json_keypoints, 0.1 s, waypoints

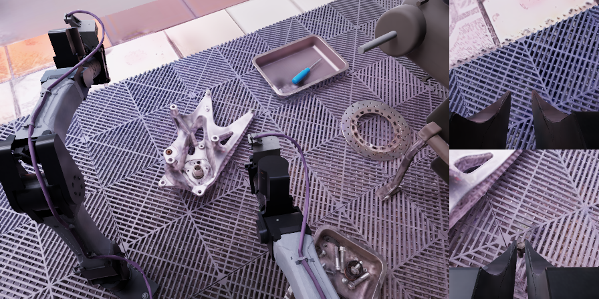R 399 54 140, 73 48 -48, 60 -79 12, 9. L 418 593 196, 68 51 -53, 58 -82 -5, 23. Camera 76 -23 804, 43 25 -87, 50 -86 0
{"right": {"points": [310.8, -3.9, 197.9, 390.1, 64.9, 138.0, 407.2, 42.2, 141.4]}, "left": {"points": [337.0, 531.6, 259.3, 430.9, 575.4, 195.0, 406.1, 610.5, 197.1]}}

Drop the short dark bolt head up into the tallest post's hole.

{"right": {"points": [299.0, 41.3, 217.7, 378.2, 117.3, 168.1, 391.1, 102.1, 169.5]}, "left": {"points": [337.3, 531.8, 259.6, 431.0, 575.4, 194.9, 406.2, 610.5, 197.0]}}
